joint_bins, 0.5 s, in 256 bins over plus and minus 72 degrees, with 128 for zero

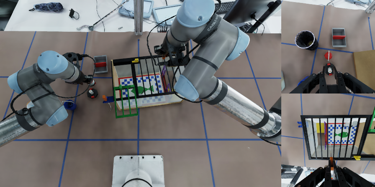R joints 45 -45 104 -103 106 231, 576 -135 283, 31 4 -95, -12 99 0, 12. L joints -42 -111 -105 -96 -105 -68, 510 295 119, 21 5 -98, 12 -99 -2, 33. Camera 186 -8 796, 35 -2 -94, -1 -100 1

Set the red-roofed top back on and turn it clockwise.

128 128 128 128 128 128 0 127 127 130 129 126 130 94
